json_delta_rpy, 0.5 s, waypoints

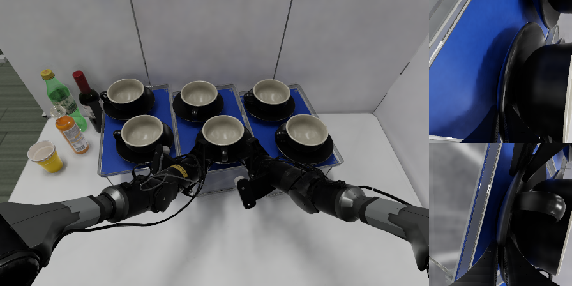R 393 -59 165, 69 50 -52, 40 33 85, 5. L 392 26 161, 71 -48 -52, 41 -31 86, 5. Camera 1 8 732, 61 0 -79, 0 -100 0

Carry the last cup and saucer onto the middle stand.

{"right": {"position": {"x": 0.4, "y": 0.2, "z": -7.5}, "rotation": {"roll": 0.7, "pitch": 1.6, "yaw": -1.2}, "grip": 0.20}, "left": {"position": {"x": 1.1, "y": -0.6, "z": -5.5}, "rotation": {"roll": -0.7, "pitch": 2.1, "yaw": 0.4}, "grip": 0.19}}
